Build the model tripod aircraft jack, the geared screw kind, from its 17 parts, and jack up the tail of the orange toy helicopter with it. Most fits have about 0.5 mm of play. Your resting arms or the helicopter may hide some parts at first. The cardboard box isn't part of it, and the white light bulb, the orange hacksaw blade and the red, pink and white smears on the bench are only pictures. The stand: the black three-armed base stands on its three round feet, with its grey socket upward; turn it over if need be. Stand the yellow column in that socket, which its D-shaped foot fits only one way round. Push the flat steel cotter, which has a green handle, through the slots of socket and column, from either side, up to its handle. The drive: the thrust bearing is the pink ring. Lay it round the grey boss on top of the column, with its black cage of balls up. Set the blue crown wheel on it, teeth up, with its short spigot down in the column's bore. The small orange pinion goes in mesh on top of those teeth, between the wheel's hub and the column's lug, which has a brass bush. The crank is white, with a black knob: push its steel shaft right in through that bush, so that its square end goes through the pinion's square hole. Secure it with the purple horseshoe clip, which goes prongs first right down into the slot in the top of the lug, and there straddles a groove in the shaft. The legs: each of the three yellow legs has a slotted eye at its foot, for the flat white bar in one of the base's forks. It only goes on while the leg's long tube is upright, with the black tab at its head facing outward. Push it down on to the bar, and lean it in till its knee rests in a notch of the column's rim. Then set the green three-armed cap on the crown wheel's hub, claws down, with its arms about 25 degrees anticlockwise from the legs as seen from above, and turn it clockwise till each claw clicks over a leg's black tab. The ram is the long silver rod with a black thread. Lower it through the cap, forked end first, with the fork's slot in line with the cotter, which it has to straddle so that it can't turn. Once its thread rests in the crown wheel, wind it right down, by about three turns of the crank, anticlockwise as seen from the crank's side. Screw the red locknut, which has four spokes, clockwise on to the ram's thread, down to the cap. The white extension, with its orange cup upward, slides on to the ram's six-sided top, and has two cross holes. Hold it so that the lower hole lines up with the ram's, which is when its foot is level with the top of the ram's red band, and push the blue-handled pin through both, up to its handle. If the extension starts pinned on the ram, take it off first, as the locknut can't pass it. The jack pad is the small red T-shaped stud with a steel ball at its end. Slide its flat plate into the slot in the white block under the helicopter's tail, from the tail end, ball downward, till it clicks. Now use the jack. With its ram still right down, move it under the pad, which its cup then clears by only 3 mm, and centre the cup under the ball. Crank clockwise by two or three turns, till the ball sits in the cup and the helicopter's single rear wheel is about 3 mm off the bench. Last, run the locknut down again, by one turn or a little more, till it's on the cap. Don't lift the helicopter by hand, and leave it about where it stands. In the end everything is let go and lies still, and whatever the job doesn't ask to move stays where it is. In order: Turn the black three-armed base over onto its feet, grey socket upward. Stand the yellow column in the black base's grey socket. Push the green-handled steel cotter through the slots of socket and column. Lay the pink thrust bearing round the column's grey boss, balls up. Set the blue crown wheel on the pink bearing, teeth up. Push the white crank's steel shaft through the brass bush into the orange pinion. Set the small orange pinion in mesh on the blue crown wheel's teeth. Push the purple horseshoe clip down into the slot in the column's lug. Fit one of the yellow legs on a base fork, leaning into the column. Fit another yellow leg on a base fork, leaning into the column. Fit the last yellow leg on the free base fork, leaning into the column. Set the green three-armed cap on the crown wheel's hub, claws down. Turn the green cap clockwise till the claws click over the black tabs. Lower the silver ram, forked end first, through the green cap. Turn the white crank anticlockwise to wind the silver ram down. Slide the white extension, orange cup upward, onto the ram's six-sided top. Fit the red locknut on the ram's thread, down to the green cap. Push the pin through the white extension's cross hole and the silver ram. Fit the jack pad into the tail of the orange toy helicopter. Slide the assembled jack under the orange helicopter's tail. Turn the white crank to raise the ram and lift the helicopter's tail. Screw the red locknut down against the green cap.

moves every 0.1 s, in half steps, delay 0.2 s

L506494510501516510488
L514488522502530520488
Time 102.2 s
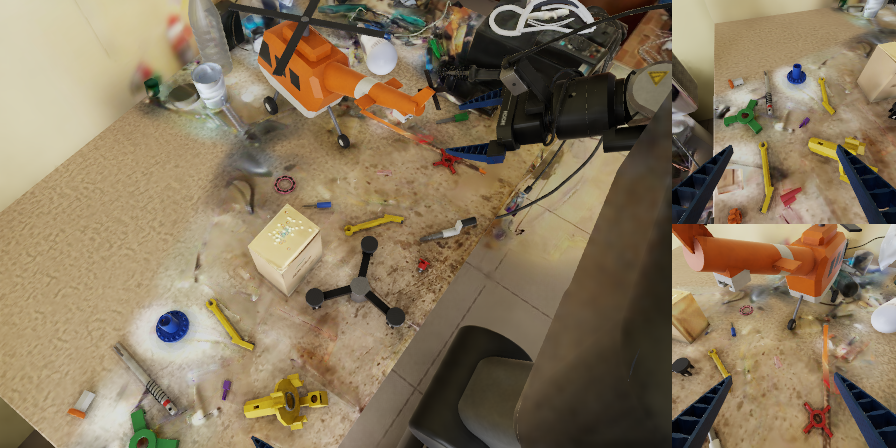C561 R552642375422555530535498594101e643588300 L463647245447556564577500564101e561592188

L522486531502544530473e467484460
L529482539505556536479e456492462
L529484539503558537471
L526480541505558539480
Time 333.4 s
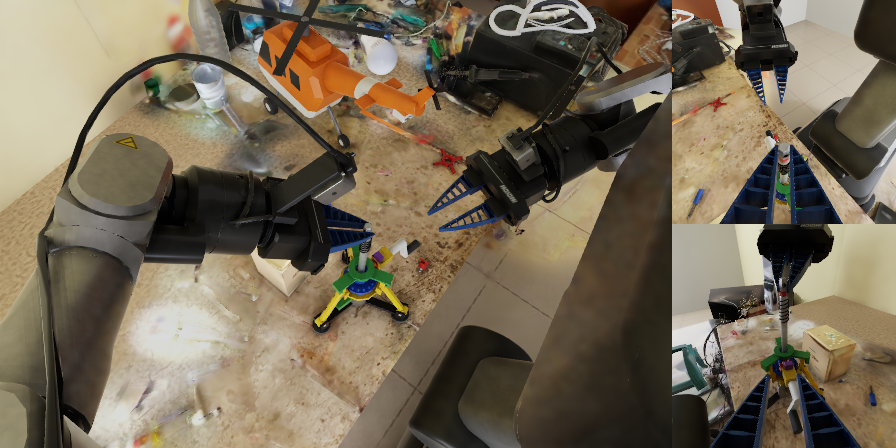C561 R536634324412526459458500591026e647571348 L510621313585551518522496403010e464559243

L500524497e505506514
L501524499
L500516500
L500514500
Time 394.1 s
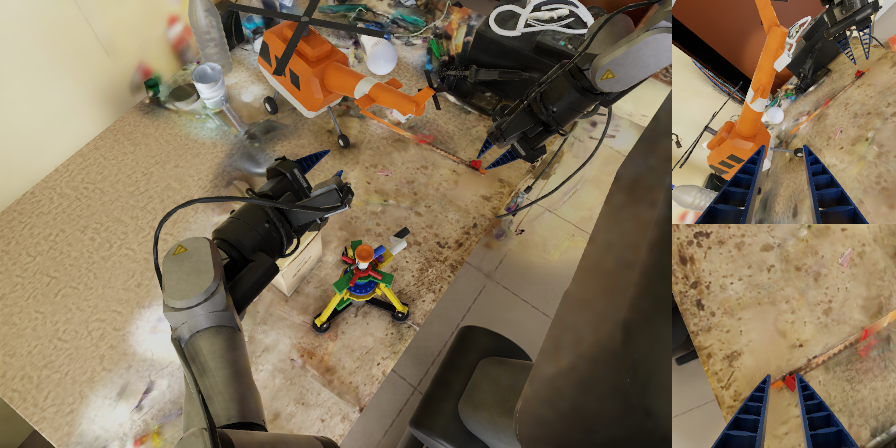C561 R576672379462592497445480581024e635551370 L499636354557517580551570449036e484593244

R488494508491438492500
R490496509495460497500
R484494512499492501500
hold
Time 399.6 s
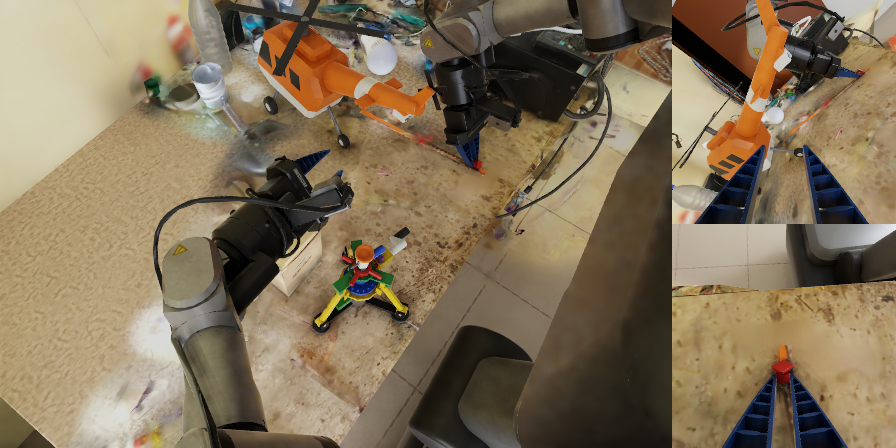C561 R575682386535587465432498427013e588577376 L499636354557517580551570449036e484593244

R516402494480556523490
R520400498477564523490
R515408492473564521490
R501424480470562521490e561460497
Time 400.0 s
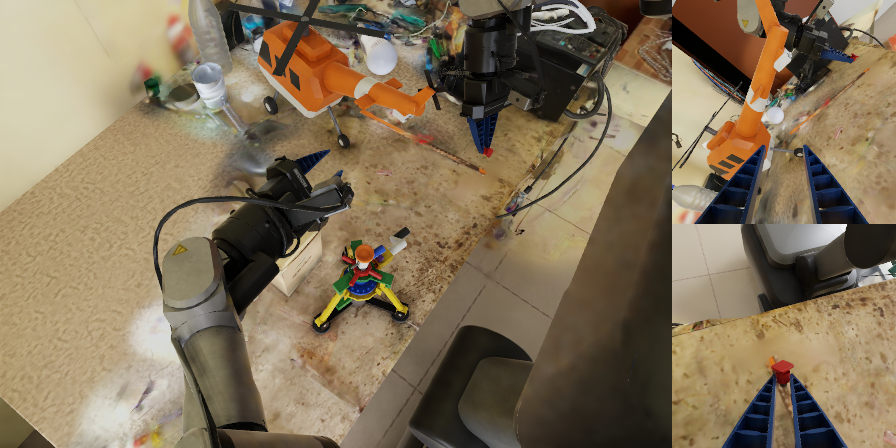C561 R576667384511586449415481450013e603568380 L499636354557517580551570449036e484593244

R493436477469562519490e553472490
R485452468464560516490
R477458462462560518490
R470466457461558519490
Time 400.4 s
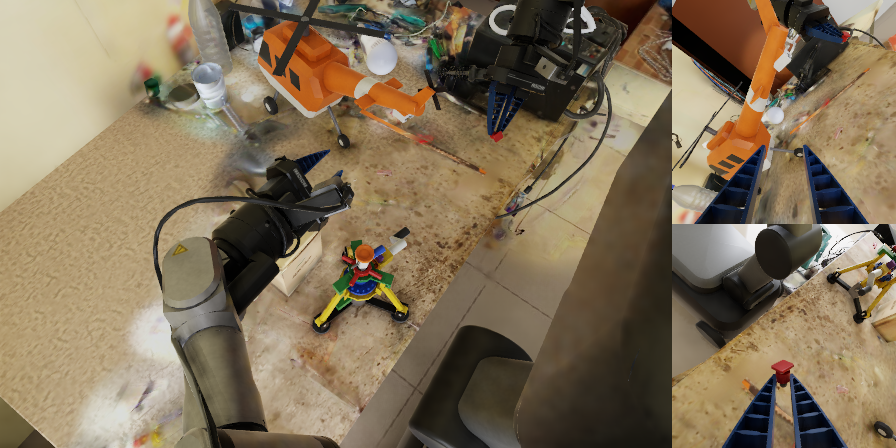C561 R574651380471571436408461498013e617561378 L499636354557517580551570449036e484593244

R469470453459556517490
R462472454458556519490
R459472454458556519490
R454474458456558517490
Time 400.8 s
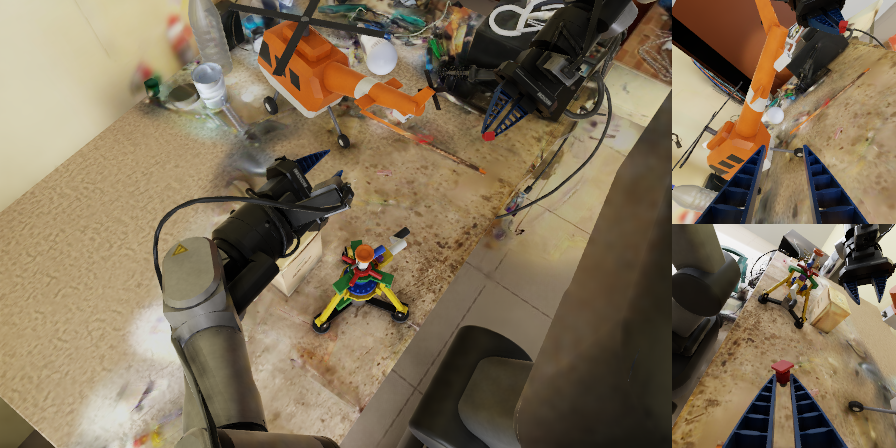C561 R566643372435545439424455547013e627562373 L499636354557517580551570449036e484593244

R450472462456558517490
R442472468458556519490
R435472475458556519490
R418472489456558520490
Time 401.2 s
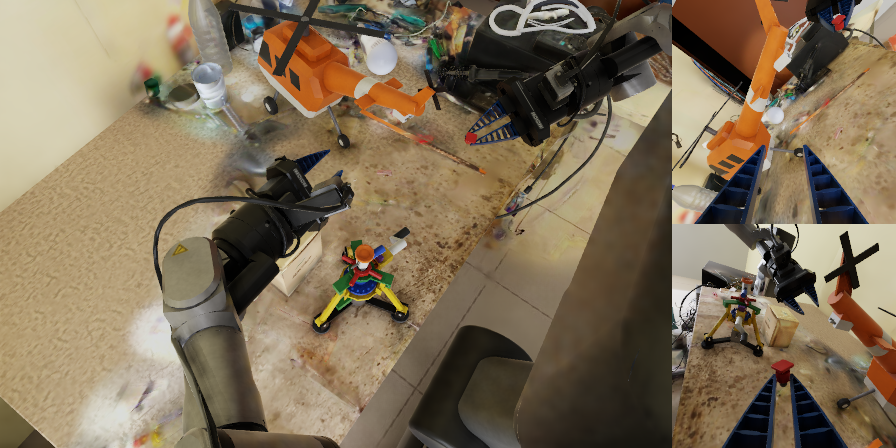C561 R557638366412523459453465581013e636565365 L499636354557517580551570449036e484593244

R408472499456558520490
R417476506466544516490
R431480510474532513490e504554438
R463486509488518508490e501534459
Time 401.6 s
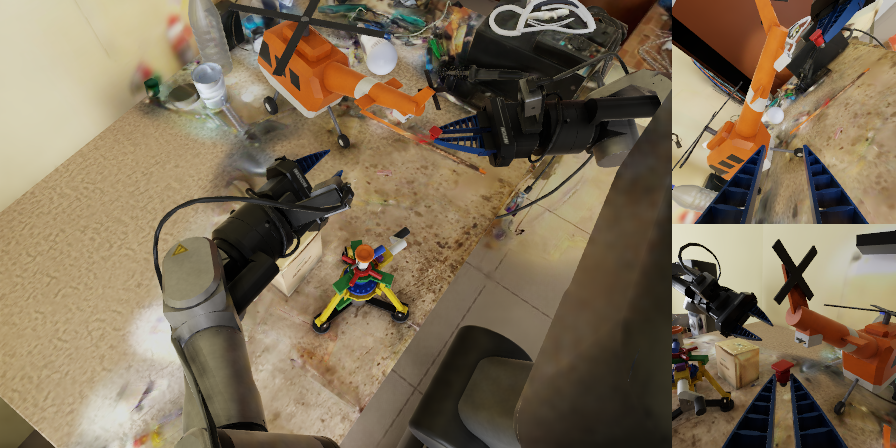C561 R539634364400502499499493600013e642575352 L499636354557517580551570449036e484593244

R487490503498506504490
R500498503
R497496503
R497496503
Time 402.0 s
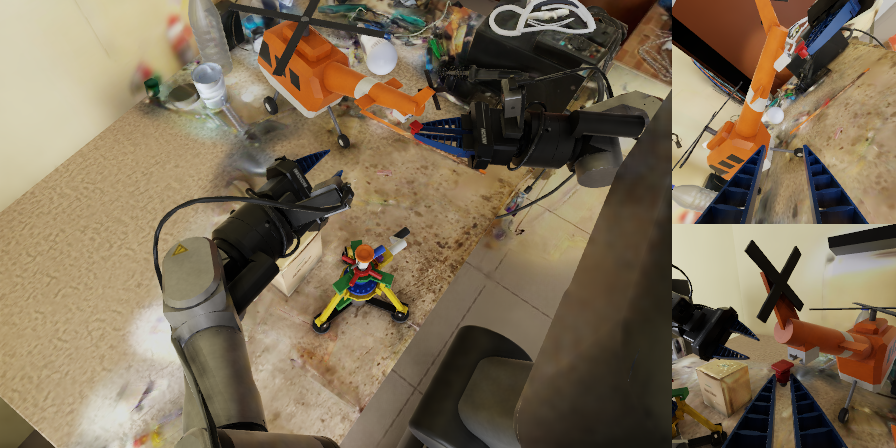C561 R532632365401499510510501599013e643581345 L499636354557517580551570449036e484593244

R497496503
R497496503
R499496501
R499496501
R499496501
R499496501
R499496501
R499496501
R496496504499502501490
R495496507
R495498507497502500490
R494500505
R496500504
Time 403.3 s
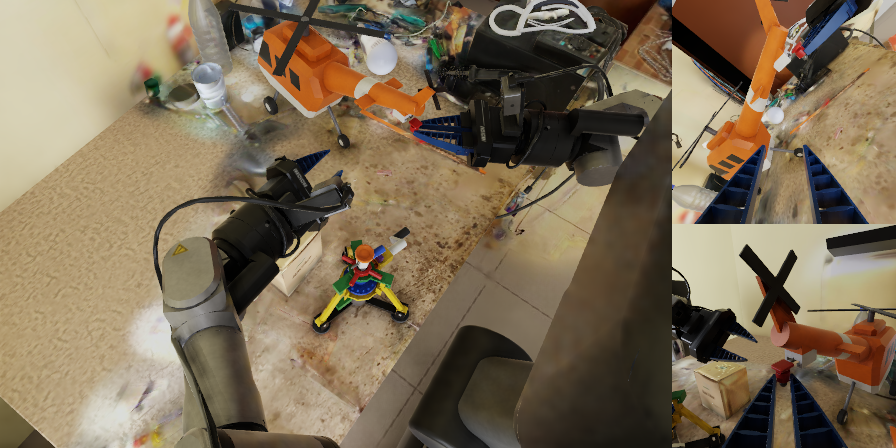C561 R532631366401499511511502599013e643581345 L499636354557517580551570449036e484593244

hold
hold
hold
R499502501499502499490
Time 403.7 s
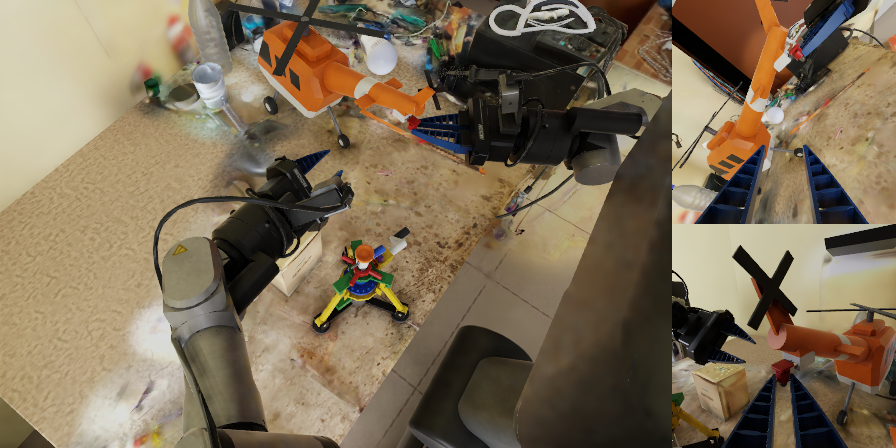C561 R531631366401499511511502599013e642581345 L499636354557517580551570449036e484593244

R499504501
hold
hold
hold
hold
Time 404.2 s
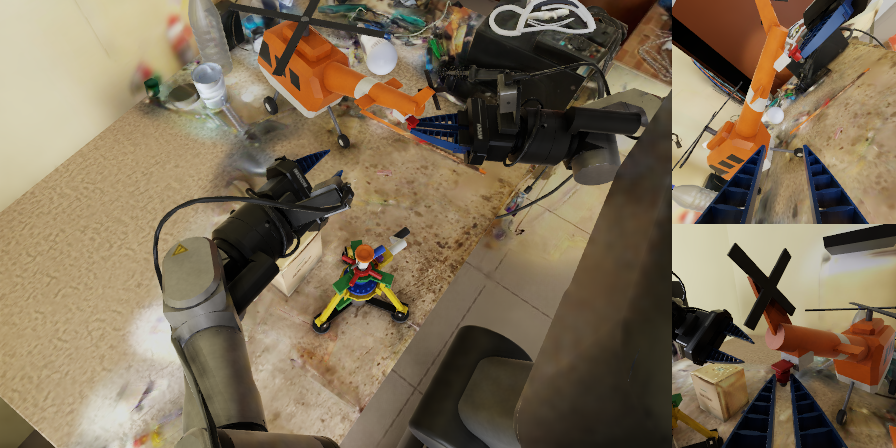C561 R531631366401499512512503599013e642581345 L499636354557517580551570449036e484593244

R501504499
R503504500
hold
hold
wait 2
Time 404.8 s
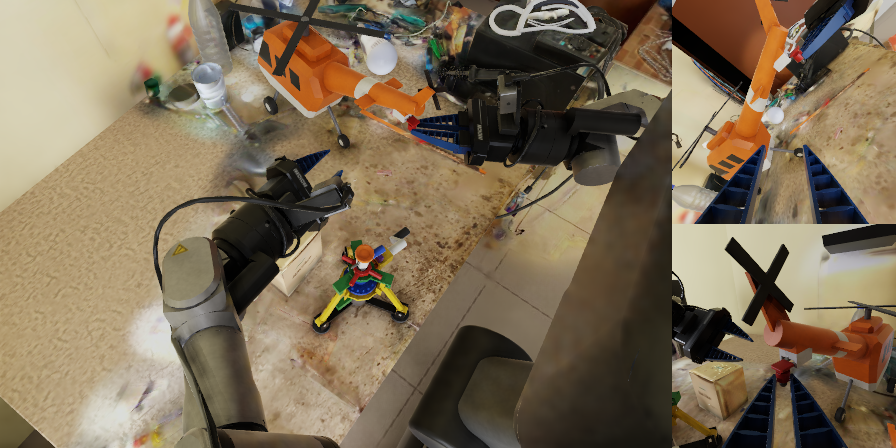C561 R531632367401499512512503599013e642582345 L499636354557517580551570449036e484593244

R497500500
R496498501
R494498505
R493500507
R495500507
R498500504
hold
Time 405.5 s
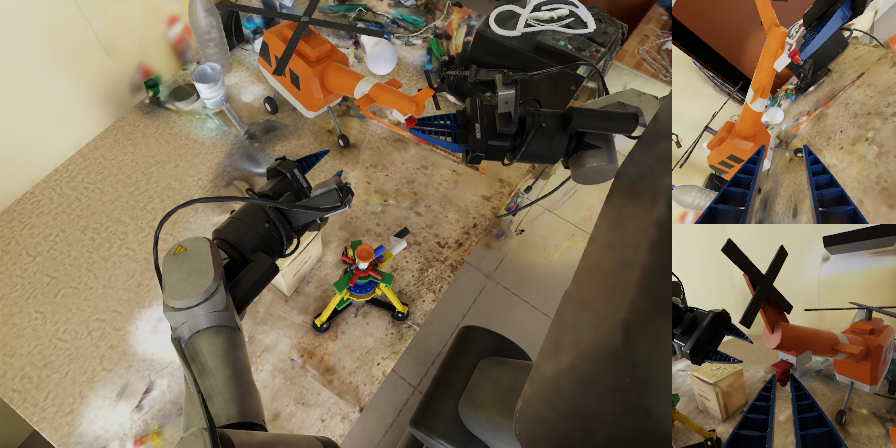C561 R530632367401499512512503599013e642582345 L499636354557517580551570449036e484593244

hold
R496500504
R494500508
R494500508
R494500508
R494500508
R494500508
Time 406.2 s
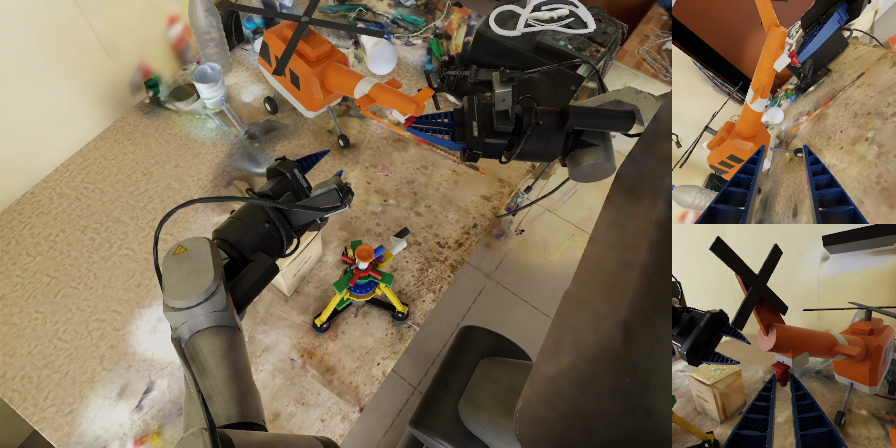C561 R529632368401499512512503599013e641582346 L499636354557517580551570449036e484593244

R495500510
R494500511
R494500508
R494500508
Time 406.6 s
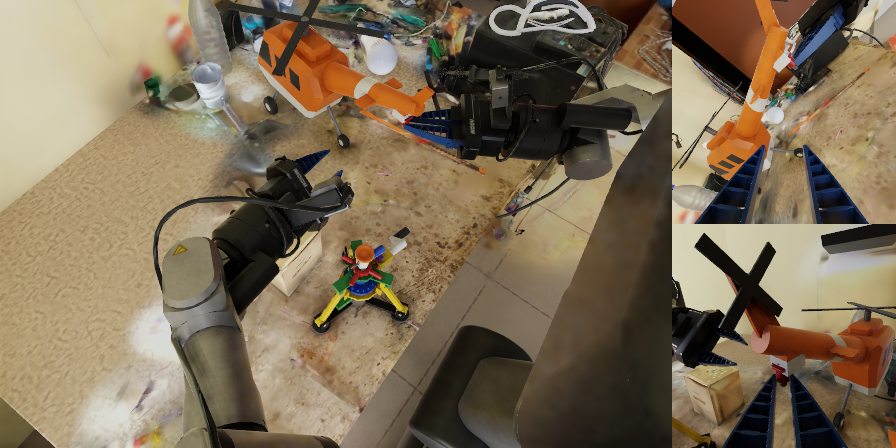C561 R528632370401499512512503599013e641582347 L499636354557517580551570449036e484593244

R494500508
R494500508
R497500505
R498500504
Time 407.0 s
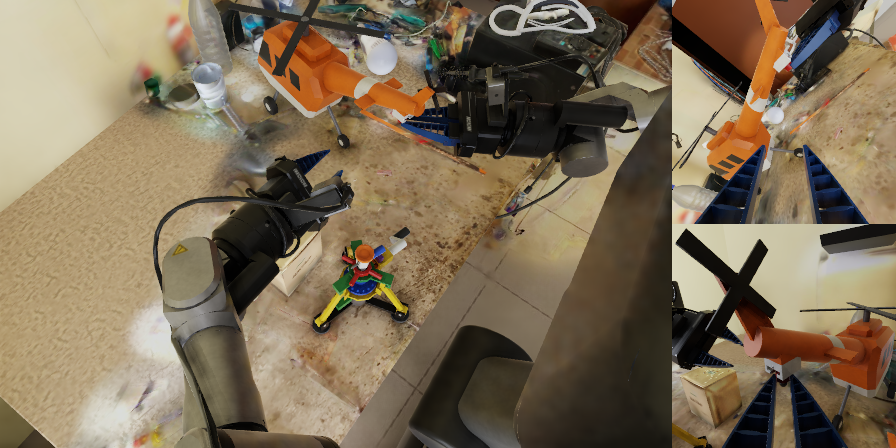C561 R527632371401499512512503599013e640583347 L499636354557517580551570449036e484593244

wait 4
R500500503
R498500504
hold
hold
hold
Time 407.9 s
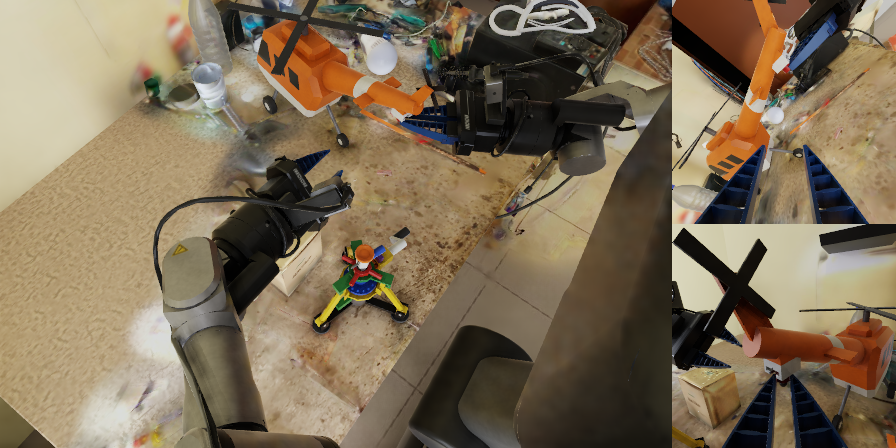C561 R527632372401499512512503599013e639583348 L499636354557517580551570449037e484593244

hold
R500500500500500500514
R500500500500500500510
R500500500501500499507
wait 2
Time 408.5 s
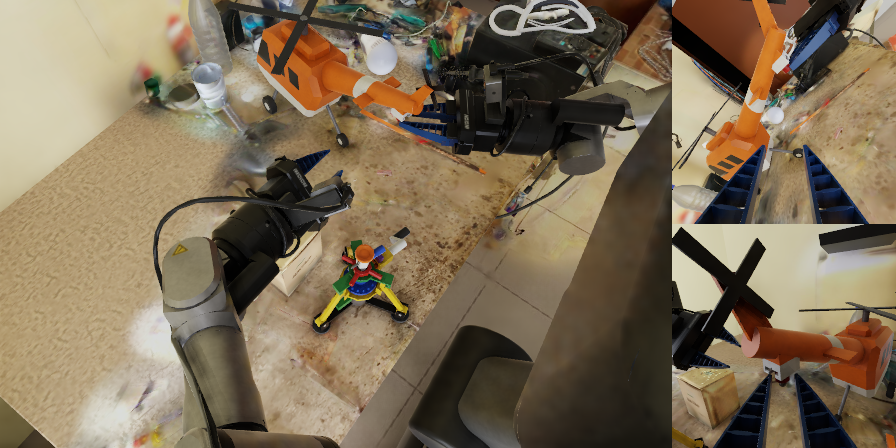C561 R527632372401500512512503599022e639583348 L499636354557517580551570449037e484593244

hold
R517502495
R532504493
R541508474500494500500
R541512456500486497500
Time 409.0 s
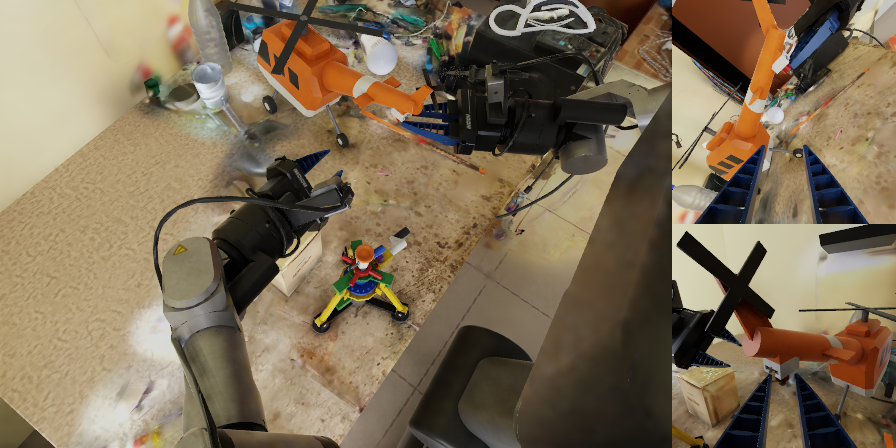C561 R528632372401500512512502599022e640582348 L499636354557517580551570449037e484593244

R522520419502472493509
R499520394505462493509
R487516383505456493509
R484512383505456493500e485502519
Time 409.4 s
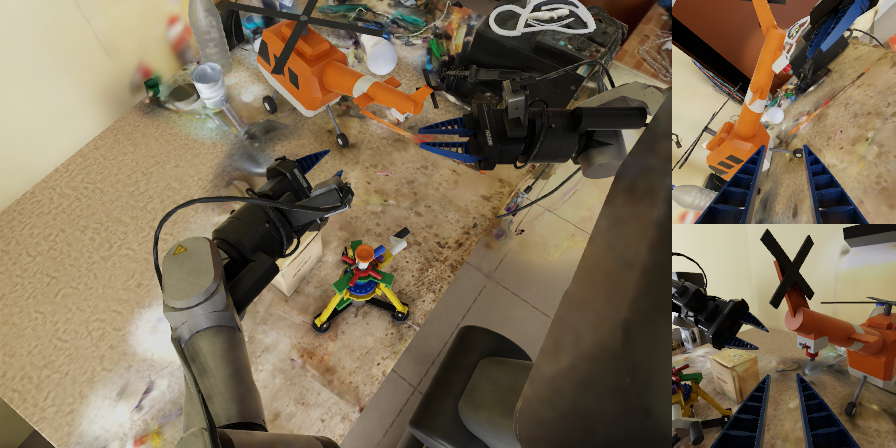C561 R534635360400503498498500600028e642579349 L499636354557517580551570449037e484593244

R480522387506456489500e477506523
R474530392508456488500
R462546406510454478500
R451560418512454468500
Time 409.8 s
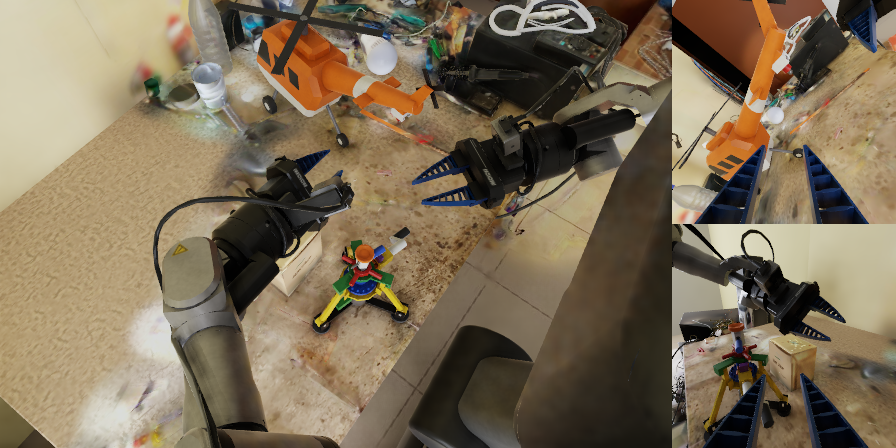C561 R531640336406511467467498594034e637579355 L499636354557517580551570449037e484593244

R452550446513464472500
R460538466511474479500
R477520483506486489500
R490502495503494500500
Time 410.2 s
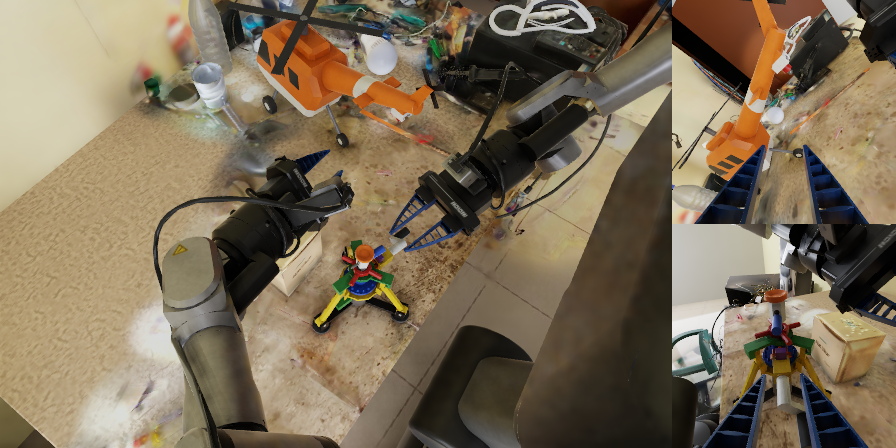C561 R524650323421530447444501583034e624579366 L499636354557517580551570449037e484593244

Re503504495
hold
hold
hold
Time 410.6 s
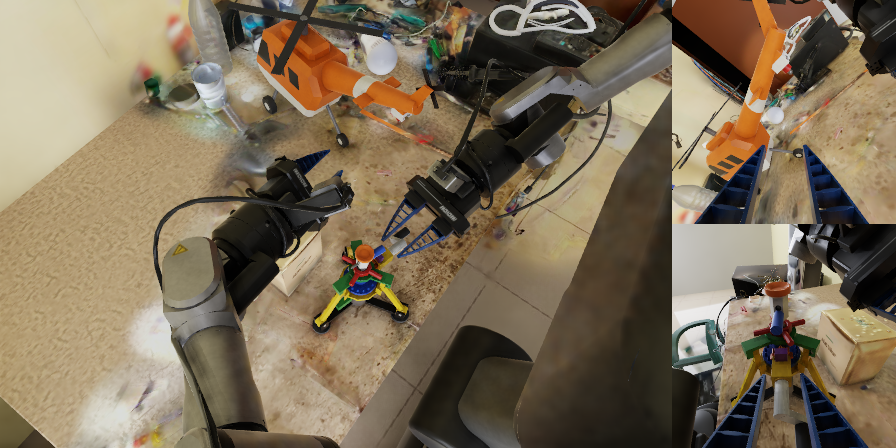C561 R521653321426535443439500579034e619579369 L499636354557517580551570449037e484593244

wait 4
R487512488
R474524477501500499500
R472520477
R475510484
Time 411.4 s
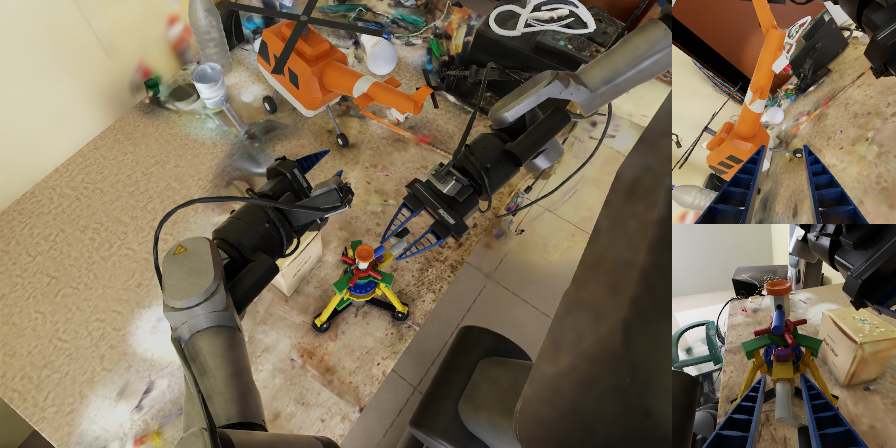C561 R520654320426535443439501580034e618581368 L499636354557517580551570449037e484593244

R486504494500500500466
R495502497500500500466
R500502500501500499480
R500502500501500499480
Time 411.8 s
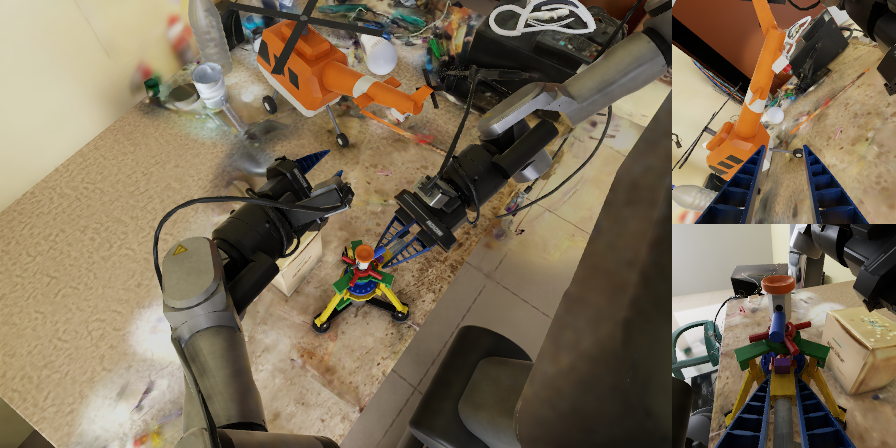C561 R516656317426535443439501580021e615584367 L499636354557517580551570449037e484593244

R500502500500500500480
hold
hold
hold
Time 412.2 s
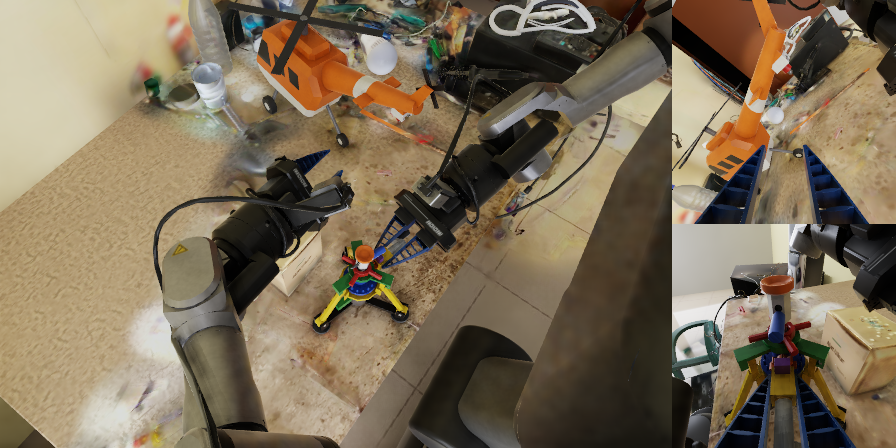C561 R516656317426535443439501580021e615584367 L499636354557517580551570449037e484593244

hold
R500498500
R500496500
R519494521500506500490
R539494541500512500490
R548496551500514500490
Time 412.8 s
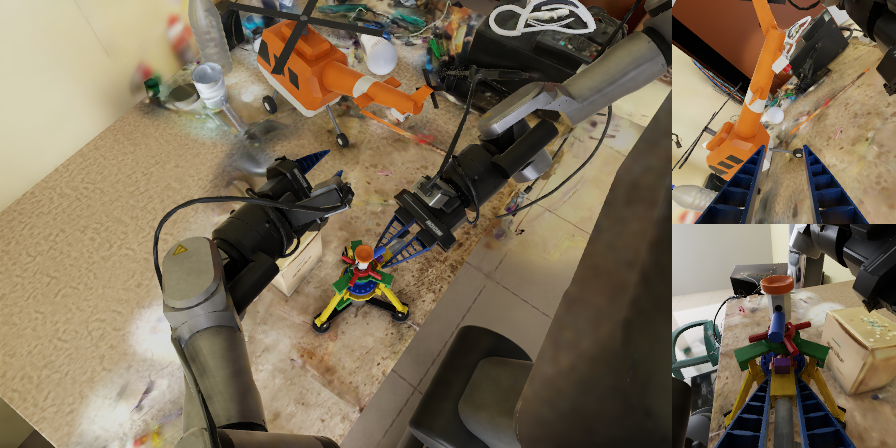C561 R517656317425535444440501580021e616584366 L499636354557517580551570449037e484593244

R546496552499514501490
R543496555499516501490
R542496556500516500490
R539496559500516500490
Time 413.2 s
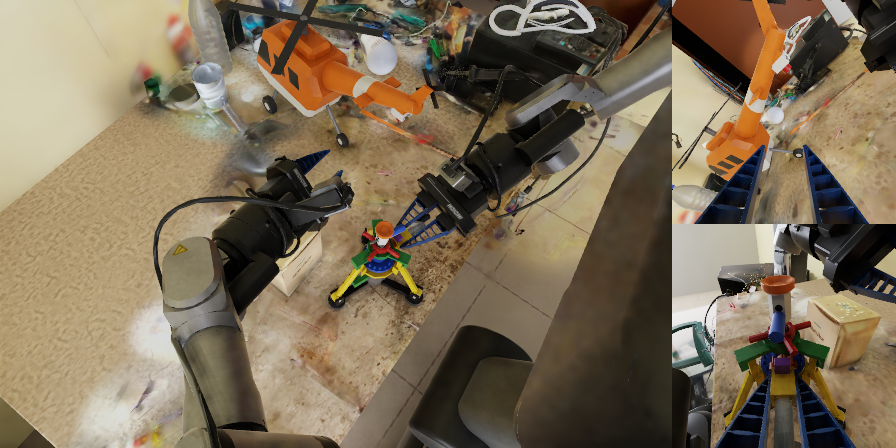C561 R526656327420535451448501585021e625580364 L499636354557517580551570449037e484593244

R537496560500516500490
R533496564500518500490e534490478
R530496564500518500490e533494476
R523496568500518503490
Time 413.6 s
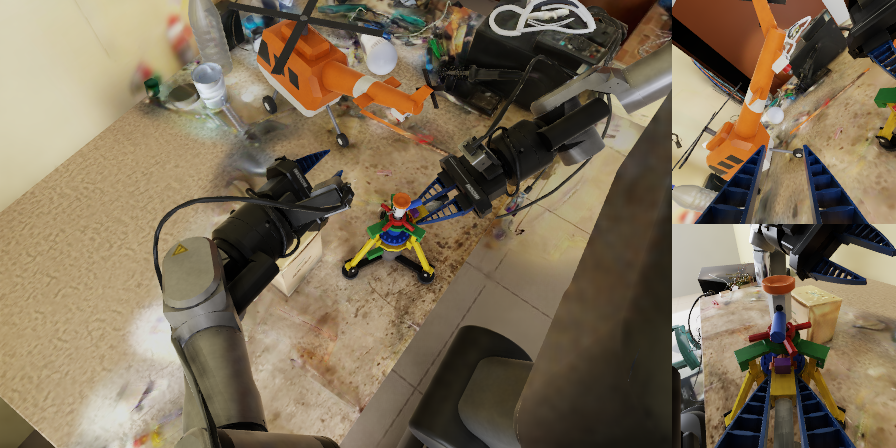C561 R534656339415535461458501591021e632577362 L499636354557517580551570449037e484593244

R519496569500518503490
R508496573501518501490
R501496574500516500490
R494496569500512500490
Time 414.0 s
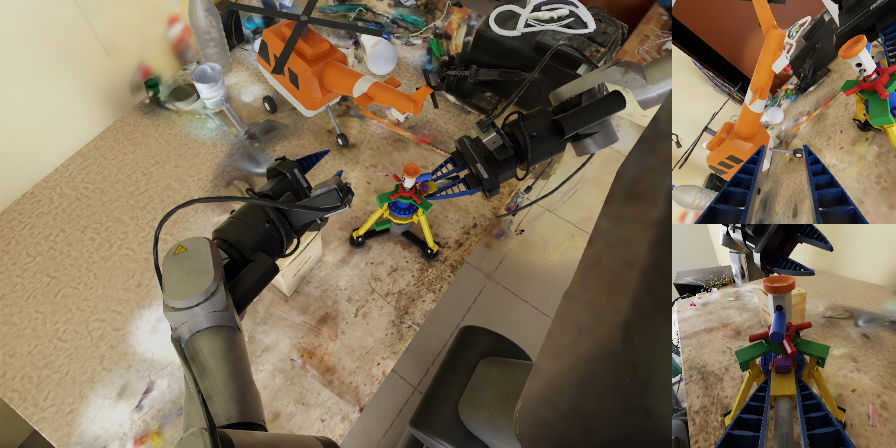C561 R538656350411535470468501595021e636576358 L499636354557517580551570449037e484593244

R490496565501510501490
R488496553503508500490
R488496540503506500490
R491496524
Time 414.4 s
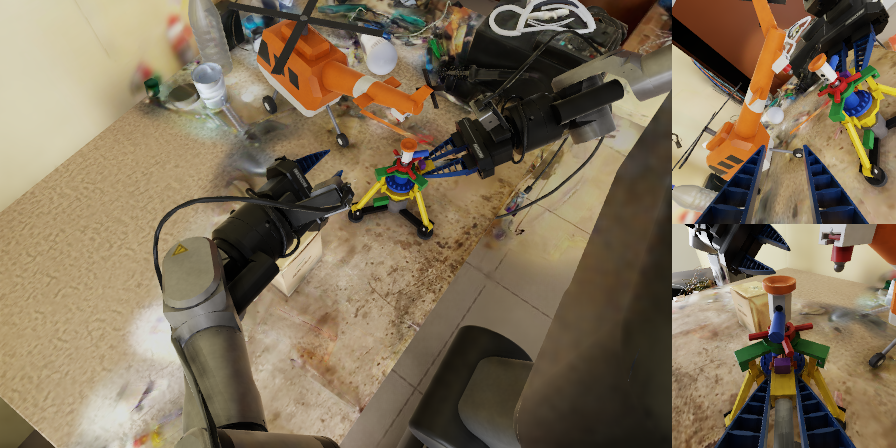C561 R538656363409535478477502597021e635576359 L499636354557517580551570449037e484593244

R493496517
R495496510
R494496508
R495496507
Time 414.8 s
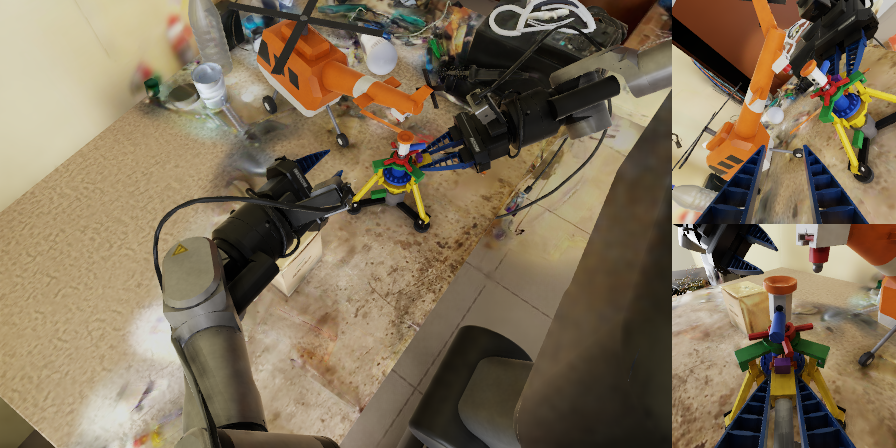C561 R538656366409535480479501598021e635576360 L499636354557517580551570449037e484593244

R495496507
R494496508
R495496510
R495496507
R495496507
R495496507
R495496507
R495496507
R495496507
R497496505
R497498503
R497498503
R497498503
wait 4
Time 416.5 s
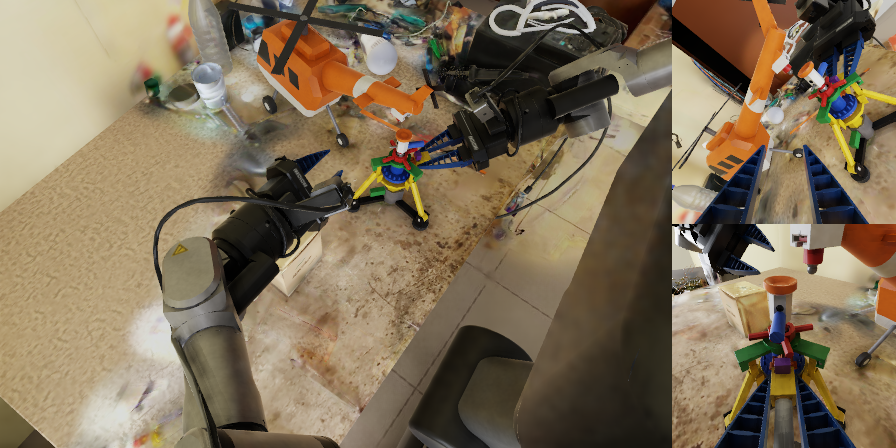C561 R537656367408535481479501598021e634576360 L499636354557517580551570449037e484593244

hold
R498498507
R495498515
R493498519
R493498519
R493498517
R493500517
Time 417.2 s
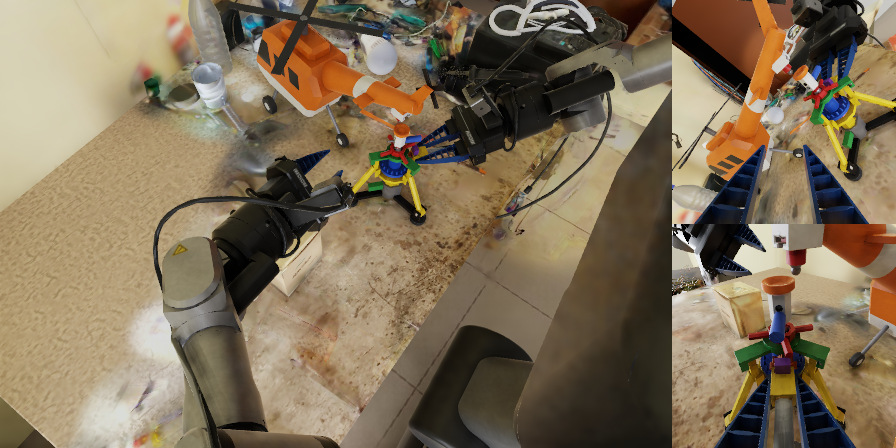C561 R536656370408535481480501598021e633577361 L499636354557517580551570449037e484593244

R496500511
R497500508
hold
hold
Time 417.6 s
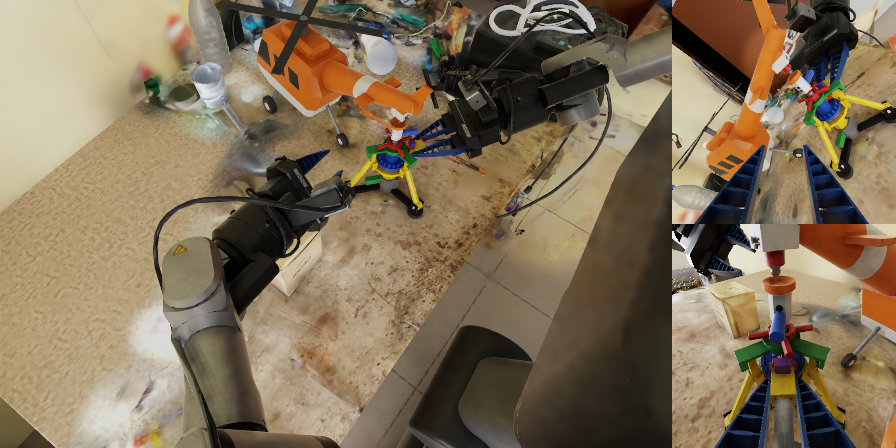C561 R535656374408535481480501598021e631577362 L499636354557517580551570449037e484593244

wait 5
R502498496
R502498496
R502500493
R502500493
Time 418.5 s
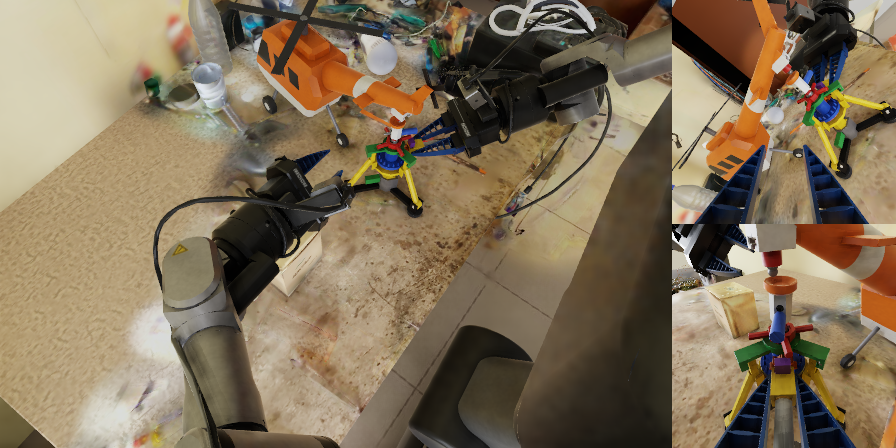C561 R535656375408535481480501598021e631577363 L499636354557517580551570449037e484593244

R502500496
hold
hold
hold
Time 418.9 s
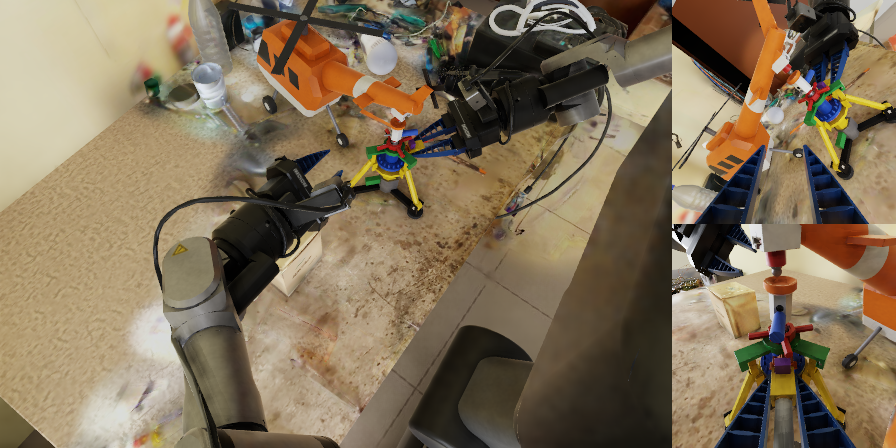C561 R535656374408535481479501598021e631577362 L499636354557517580551570449037e484593244

R501500499500502500514
R501500499500502500514
R501502499500500500512
R504506502
R504506502
R504506502
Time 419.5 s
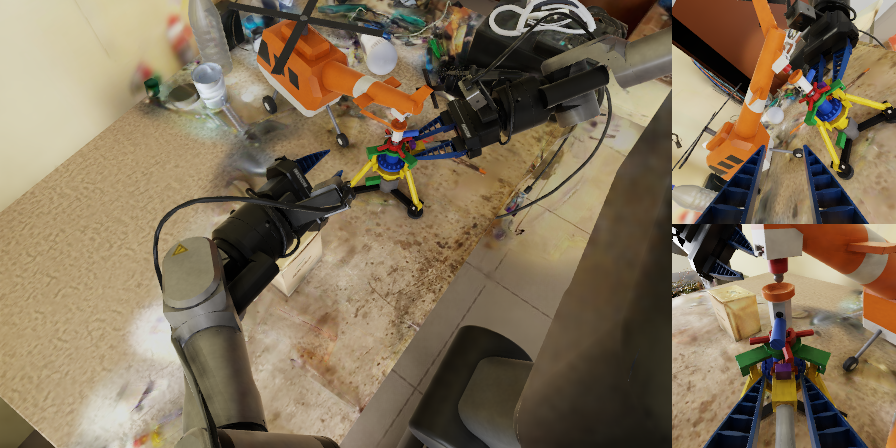C561 R535655373408534481480501598033e631577362 L499636354557517580551570449037e484593244

R504506502
R521500506
R536494508
R571484517
R594474521
